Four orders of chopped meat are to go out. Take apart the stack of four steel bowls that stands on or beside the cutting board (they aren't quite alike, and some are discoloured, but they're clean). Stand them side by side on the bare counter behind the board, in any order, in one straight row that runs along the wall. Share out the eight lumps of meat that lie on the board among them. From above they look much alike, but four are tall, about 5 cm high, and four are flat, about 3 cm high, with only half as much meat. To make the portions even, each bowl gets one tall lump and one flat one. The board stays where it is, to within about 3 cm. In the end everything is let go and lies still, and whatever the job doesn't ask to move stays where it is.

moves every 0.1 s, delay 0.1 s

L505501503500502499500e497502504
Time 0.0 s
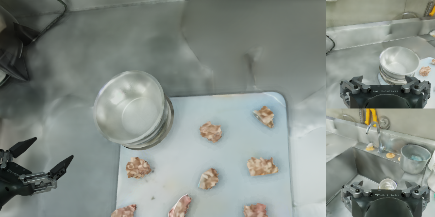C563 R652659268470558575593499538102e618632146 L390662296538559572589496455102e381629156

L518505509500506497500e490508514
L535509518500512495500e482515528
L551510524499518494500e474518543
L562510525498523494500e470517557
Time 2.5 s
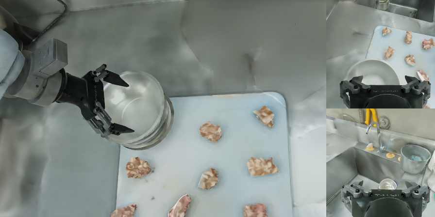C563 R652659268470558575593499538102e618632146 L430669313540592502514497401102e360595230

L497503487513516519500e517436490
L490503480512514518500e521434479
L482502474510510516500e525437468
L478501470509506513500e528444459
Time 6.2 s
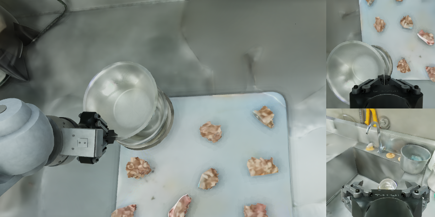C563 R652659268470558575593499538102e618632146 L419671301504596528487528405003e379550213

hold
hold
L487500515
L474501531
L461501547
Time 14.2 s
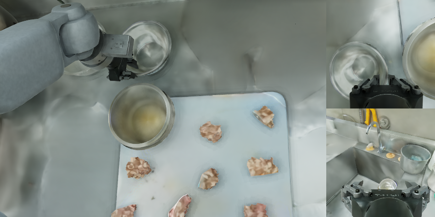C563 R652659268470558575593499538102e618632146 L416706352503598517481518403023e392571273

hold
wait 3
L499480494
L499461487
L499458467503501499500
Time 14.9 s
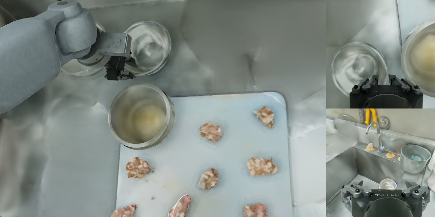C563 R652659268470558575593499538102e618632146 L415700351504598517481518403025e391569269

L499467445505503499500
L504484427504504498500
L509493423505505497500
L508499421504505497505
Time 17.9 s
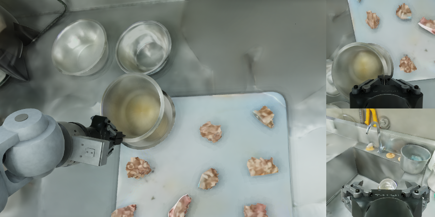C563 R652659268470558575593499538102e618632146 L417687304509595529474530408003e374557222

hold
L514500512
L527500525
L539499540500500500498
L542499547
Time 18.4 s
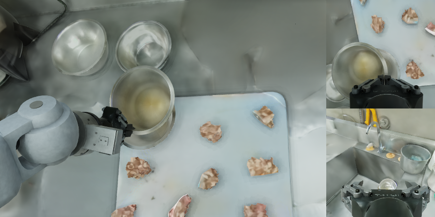C563 R652659268470558575593499538102e618632146 L424687310508596528474529408003e373561231

L546499549499500500498
L545498549498500501498
L544499551e551488561
L543501552499500501498e554491554
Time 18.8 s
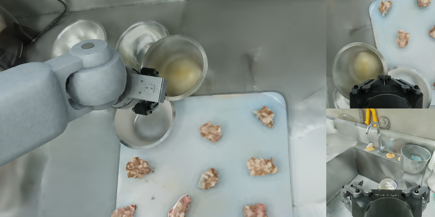C563 R652659268470558575593499538102e618632146 L443688327508597525474526407003e384563256

L540515548
L537527545500500500498
L521538527
L510540516e524518527
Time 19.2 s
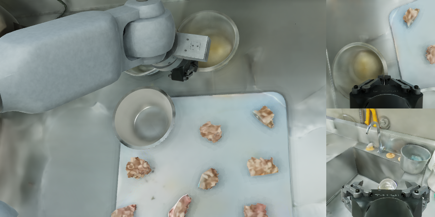C563 R652659268470558575593499538102e618632146 L459696344507597523473524407003e403565276

L502531506e517511516
L499521503
L498509503500499500524
L499504502500500500524
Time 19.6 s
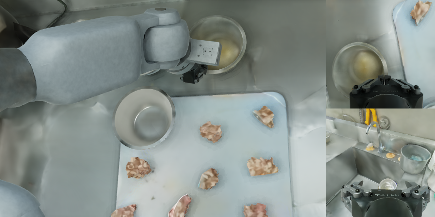C563 R652659268470558575593499538102e618632146 L460707346507597523473524407005e409570283

L500500502500500500519
L500500501500500501505
hold
hold
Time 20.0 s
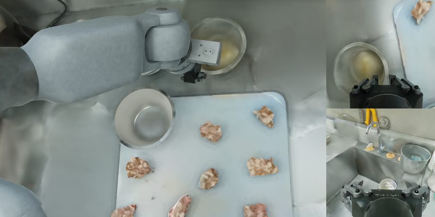C563 R652659268470558575593499538102e618632146 L461707347507597523473524407025e408570283

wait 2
L492486491
L484472482500501499500
L468474469503506498500
L456484457504510498500
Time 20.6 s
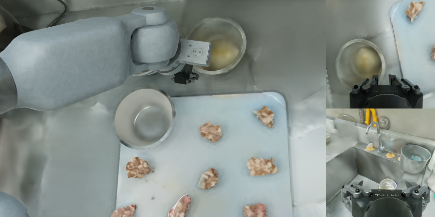C563 R652659268470558575593499538102e618632146 L455700343508596525471526408025e402566276

L450494447504512497500
L453496450505513496500
L453498450505513495500e455498427
L454497452506513495500e469494426
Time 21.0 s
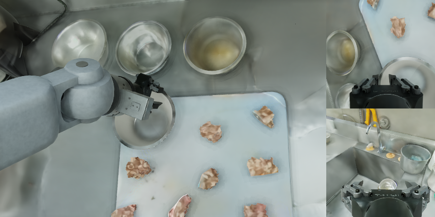C563 R652659268470558575593499538102e618632146 L434696326516594531456535417025e381562251

L452497453506512496500
L452497453505511496500
L459497462503506498500
L466498471501502499500
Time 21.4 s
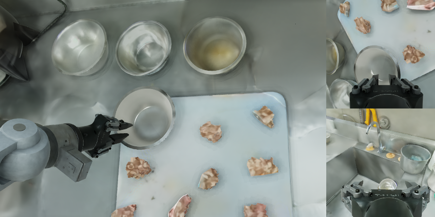C563 R652659268470558575593499538102e618632146 L414694308527590535445544429025e375556227

L485498485
L494500495
L501499501
hold
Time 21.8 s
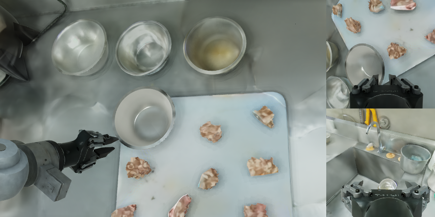C563 R652659268470558575593499538102e618632146 L408694303528589535444545430025e376554223

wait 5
L506511505
L511522509
L511523508
L507518508
L502510505500500500474
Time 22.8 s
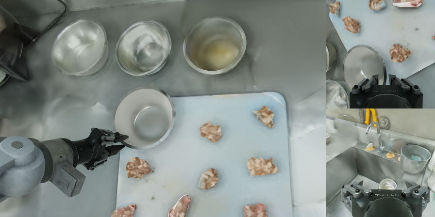C563 R652659268470558575593499538102e618632146 L412701306529589535444545430025e373560226

L500505501500500500474
L499501501500500501485
hold
L499502499
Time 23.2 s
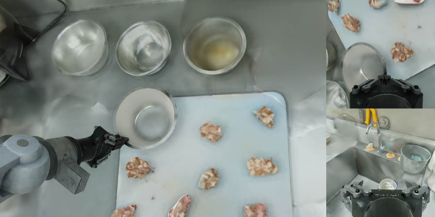C563 R652659268470558575593499538102e618632146 L412703307529589535444545431002e371562228

L499502498
L500489498
L500477498
L500481501
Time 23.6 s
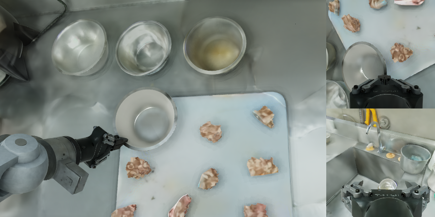C563 R652659268470558575593499538102e618632146 L412700306528589535444545430002e372561227

L501493501
hold
hold
hold
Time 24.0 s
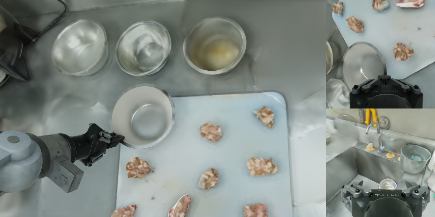C563 R652659268470558575593499538102e618632146 L412697307528589535444545431002e374557226

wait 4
L516490508
L533480515
L552474524501501499498
L559477525500501498498
L566483527501502498498
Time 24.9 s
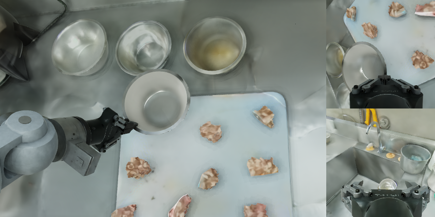C563 R652659268470558575593499538102e618632146 L426690313528590534445544429002e374558229

L566489528501502498498
L567495527
L564498530500500498499
L564499531
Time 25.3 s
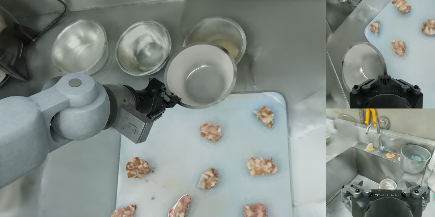C563 R652659268470558575593499538102e618632146 L453686323531589534445545430002e378564247

L563499531501501498499
L564498532
L563499533501500498499
L561510532
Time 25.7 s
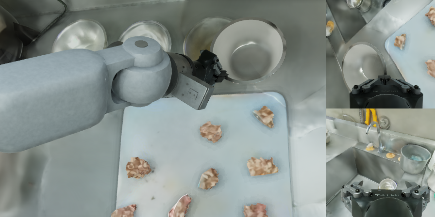C563 R652659268470558575593499538102e618632146 L479686334533589533446546430002e395563269

L557521532501500498498
L537535522
L518541515
L504534507
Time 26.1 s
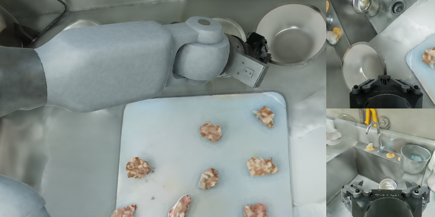C563 R652659268470558575593499538102e618632146 L499697343535588533446548430002e412569284

L501522504
L499510505501499500525
L499504504501499500525
L499500503501499500519
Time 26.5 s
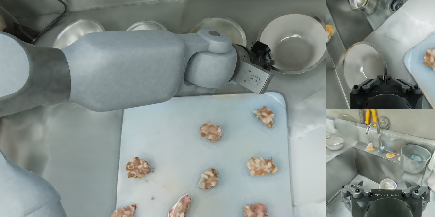C563 R652659268470558575593499538102e618632146 L500705344535588533447548430014e416575288

L499500502500500500505
hold
L499500502
hold
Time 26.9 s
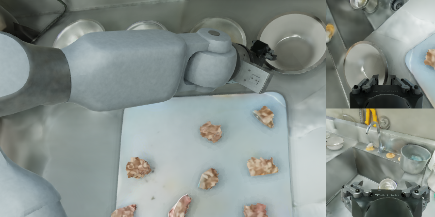C563 R652659268470558575593499538102e618632146 L500705344535587533447548430025e416575288

hold
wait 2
L494488488
L488475476
L490480463492502508522
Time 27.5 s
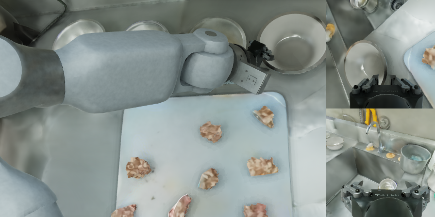C563 R652659268470558575593499538102e618632146 L497700341535587534447548430025e416571287

L493493455484505517522
L498495462483506520531
L498496470483505520520
L499498472487504516512
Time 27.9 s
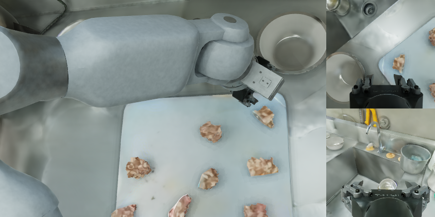C563 R652659268470558575593499538102e618632146 L492700322509599507434511426060e425563285

L500499474492503511500
L499500483496502505500e506502502
L502499495e497504502
hold
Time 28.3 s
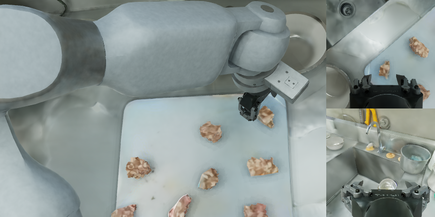C563 R652659268470558575593499538102e618632146 L492699316499600500431500428062e434561286

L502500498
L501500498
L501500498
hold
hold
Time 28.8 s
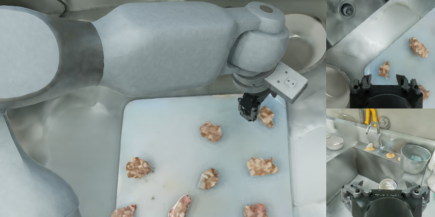C563 R652659268470558575593499538102e618632146 L492699316500600500431500428062e433562287

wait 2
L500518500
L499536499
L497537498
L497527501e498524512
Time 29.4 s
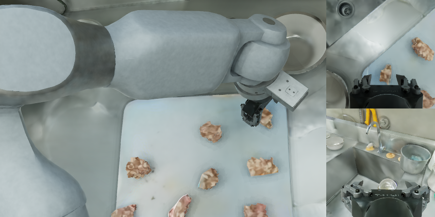C563 R652659268470558575593499538102e618632146 L493708314500600500431500428062e434567289

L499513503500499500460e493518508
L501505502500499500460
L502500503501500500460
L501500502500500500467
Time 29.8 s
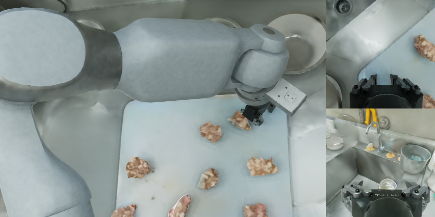C563 R652659268470558575593499538102e618632146 L492713315500600500431499428027e433573292

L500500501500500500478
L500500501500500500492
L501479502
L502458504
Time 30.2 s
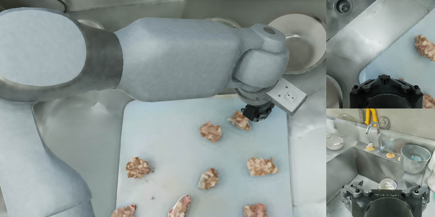C563 R652659268470558575593499538102e618632146 L492712315499600499431499428000e433572292

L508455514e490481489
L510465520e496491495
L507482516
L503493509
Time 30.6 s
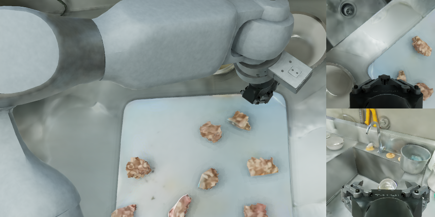C563 R652659268470558575593499538102e618632146 L494697320499600499431499428000e431566288

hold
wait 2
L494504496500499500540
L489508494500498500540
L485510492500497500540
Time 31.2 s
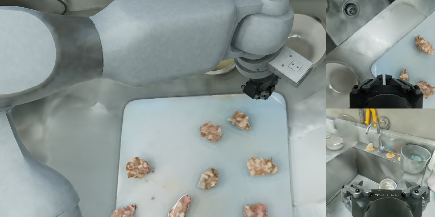C563 R652659268470558575593499538102e618632146 L494697320500600500432500427018e430566288

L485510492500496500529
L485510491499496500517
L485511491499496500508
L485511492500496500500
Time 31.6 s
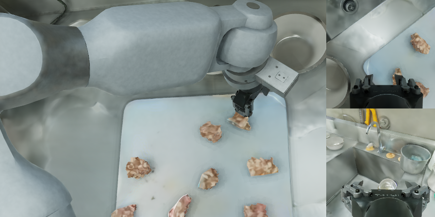C563 R652659268470558575593499538102e618632146 L488701318500600500436500424055e426567288

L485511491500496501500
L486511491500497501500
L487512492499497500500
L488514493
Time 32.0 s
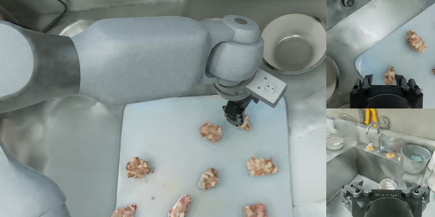C563 R652659268470558575593499538102e618632146 L483705315500600500439500420056e422568288

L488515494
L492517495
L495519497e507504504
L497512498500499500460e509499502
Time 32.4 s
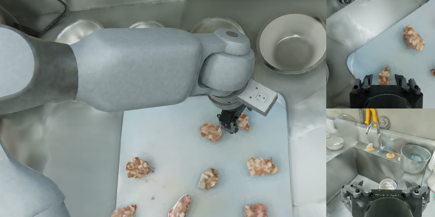C563 R652659268470558575593499538102e618632146 L480711313500600499440500420056e420571288

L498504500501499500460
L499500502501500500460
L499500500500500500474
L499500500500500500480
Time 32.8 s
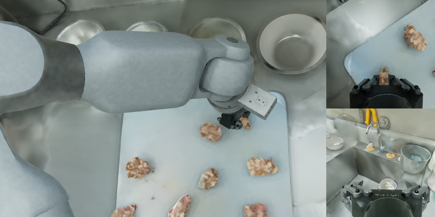C563 R652659268470558575593499538102e618632146 L479713313500600500441500419021e422570289

L499500500500500500480
L500479502500500500480
L502458503
L510456513
L516465518e511481492
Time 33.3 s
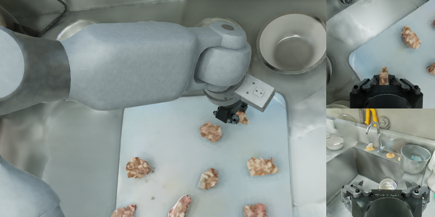C563 R652659268470558575593499538102e618632146 L479703314500600499441499419021e421565286

L511481514e511489497
L504492509
hold
hold
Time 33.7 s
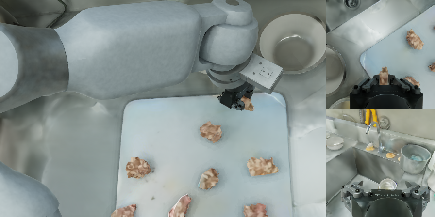C563 R652659268470558575593499538102e618632146 L483696318500600500441500419021e424561284

L508500515499498499490
L517500530499496499490
L528499547499493497490
L534498555499490495490
L533499561499489494490
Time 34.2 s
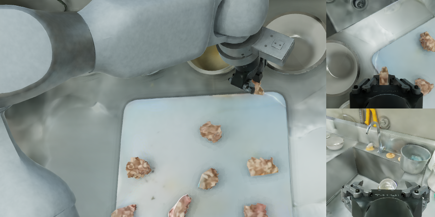C563 R652659268470558575593499538102e618632146 L490697329503600497447498416021e431567288

L533498560499489494490
L533504560499489495490
L533509559499490495490e533549518
L526522546500493497490e528552515
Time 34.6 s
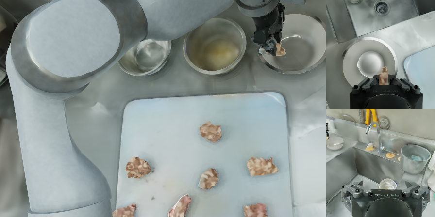C563 R652659268470558575593499538102e618632146 L504699350510599494459498409021e443580295

L519532535501495498490
L512530517
L505523507
L501511505501499499516
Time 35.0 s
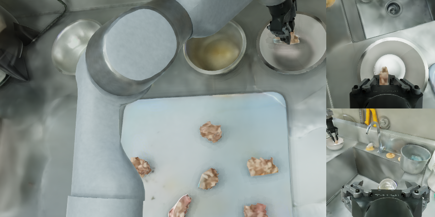C563 R652659268470558575593499538102e618632146 L510711361512599494464499407021e452597299

L501504502501500499516
L501500501501500500513
Le496505501
Le496506501
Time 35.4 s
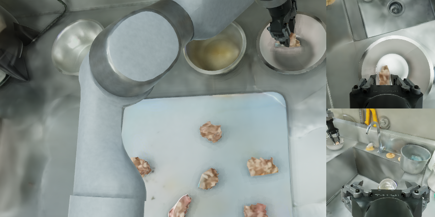C563 R652659268470558575593499538102e618632146 L510712362512599495464500407035e452599300

L502500498
hold
hold
hold
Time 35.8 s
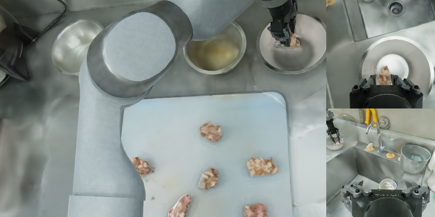C563 R652659268470558575593499538102e618632146 L511712361513599495464500407035e452600300

hold
hold
hold
hold
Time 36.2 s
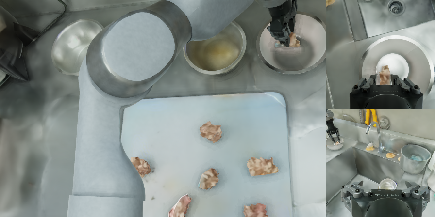C563 R652659268470558575593499538102e618632146 L510712362513599495464500407035e451599300

L496482496
L492464492
L487462471500498499500
L484473447500496499500
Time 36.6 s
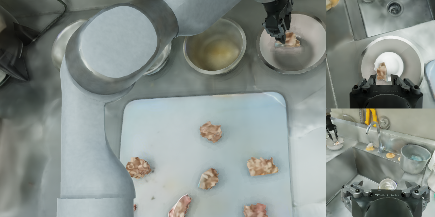C563 R652659268470558575593499538102e618632146 L507703359513599496466501406035e445592299

L482489428498497500510
L485497424498497500510
L484500425498495500517
L482499426499494500513
